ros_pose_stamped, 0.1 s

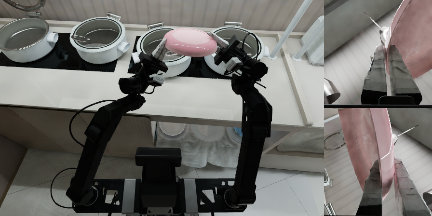R 446 -172 429, 25 85 46, 17 -51 84, 16. L 423 -18 433, 38 -53 76, 11 -79 -60, 6. Camera -100 -18 864, 52 2 -85, 1 -100 -1
right_pose: {position: {x: 0.4462, y: -0.1719, z: 0.4289}, orientation: {x: -0.151, y: -0.495, z: -0.856, w: 0.011}}
right_gripper: {position: 0.0157}
left_pose: {position: {x: 0.4234, y: -0.0181, z: 0.4330}, orientation: {x: -0.169, y: 0.302, z: -0.931, w: 0.112}}
left_gripper: {position: 0.0057}

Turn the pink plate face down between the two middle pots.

right_pose: {position: {x: 0.4545, y: -0.1749, z: 0.4344}, orientation: {x: -0.092, y: -0.491, z: -0.866, w: -0.022}}
right_gripper: {position: 0.0000}
left_pose: {position: {x: 0.4343, y: -0.0231, z: 0.4354}, orientation: {x: -0.105, y: 0.298, z: -0.940, w: 0.129}}
left_gripper: {position: 0.0000}
